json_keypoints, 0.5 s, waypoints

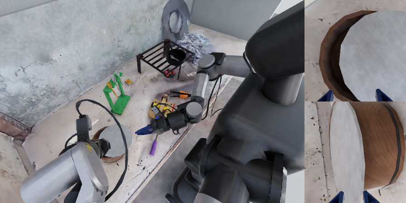R 325 239 110, 57 75 -33, -15 -30 -94, 18. L 385 406 205, 44 -24 -87, -48 -87 -1, 40. Camera 106 382 750, 38 -43 -82, -74 -67 0
{"right": {"points": [256.7, 149.1, 150.1, 327.7, 245.1, 127.9, 322.0, 233.7, 92.3]}, "left": {"points": [331.9, 434.5, 308.4, 370.3, 379.9, 204.3, 399.4, 432.4, 204.8]}}

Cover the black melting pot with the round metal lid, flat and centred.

{"right": {"points": [252.8, 151.2, 141.2, 325.5, 245.7, 117.9, 319.4, 233.8, 82.1]}, "left": {"points": [331.9, 434.5, 308.3, 370.4, 379.9, 204.2, 399.4, 432.3, 204.7]}}
